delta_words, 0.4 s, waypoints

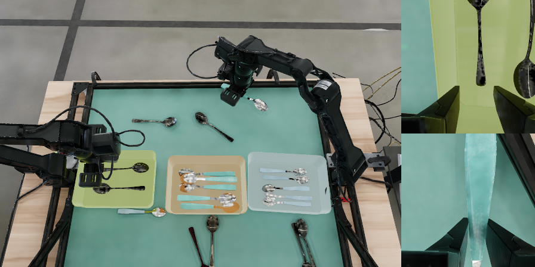R 124 958 596, 1 100 0, 58 0 82, 15. L -335 914 326, 2 99 12, 0 12 -99, 30. Camera 1016, -2 91 42, 100 2 0

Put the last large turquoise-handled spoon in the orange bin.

R left 70 up 20 near 100 ccw 11 close 15 L right 0 tipaway 1 open 1
